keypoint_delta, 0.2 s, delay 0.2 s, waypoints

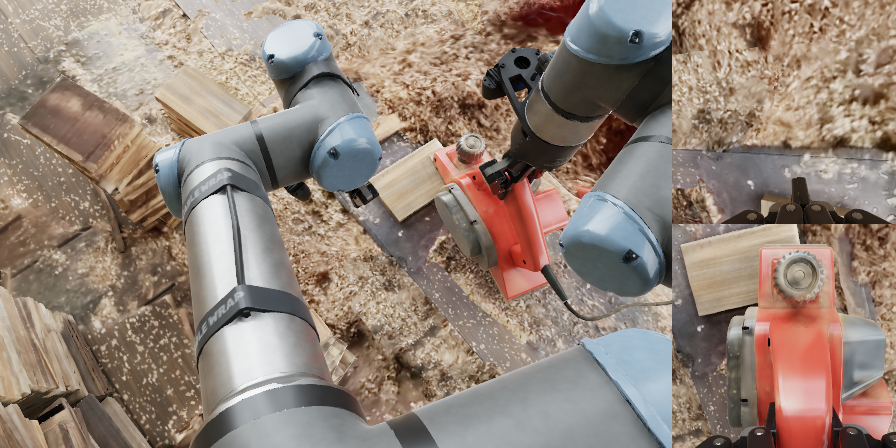R 241 643 310, 1 100 -1, 92 0 38, 33. L 33 745 335, 26 95 -16, -52 27 81, 0. Camera 811, 0 93 37, 100 0 0

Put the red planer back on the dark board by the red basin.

R525496483528500514469500488 L501500501498500498498500498
